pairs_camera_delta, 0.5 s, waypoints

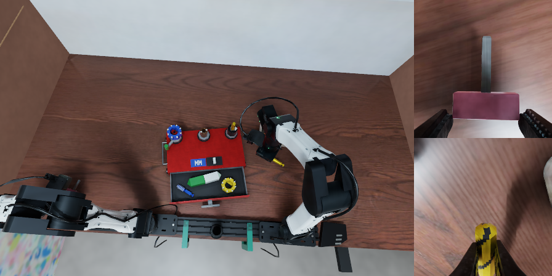R 239 64 916, 8 41 91, 56 -77 30, 13. L -514 212 851, 12 -6 99, 95 29 -10, 46. Camera 931, 1 -38 -92

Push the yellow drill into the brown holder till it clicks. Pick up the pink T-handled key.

R: position x=-44 y=-25 z=-39 rotation rx=+10.5 ry=-8.7 rz=+7.5 grip=-13 | L: position x=+62 y=-37 z=-15 rotation rx=+1.4 ry=+0.0 rz=-0.8 grip=-45
